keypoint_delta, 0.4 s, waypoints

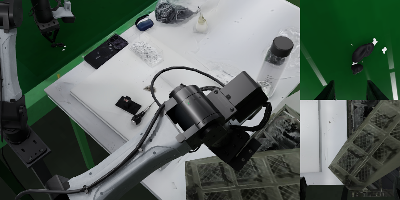R 152 654 355, 33 87 35, 71 1 -70, 98. L -363 948 933, -1 100 -2, 48 -1 -87, 35. Camera 960, 0 82 57, 100 0 0

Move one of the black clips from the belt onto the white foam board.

L501522492497500504502499496
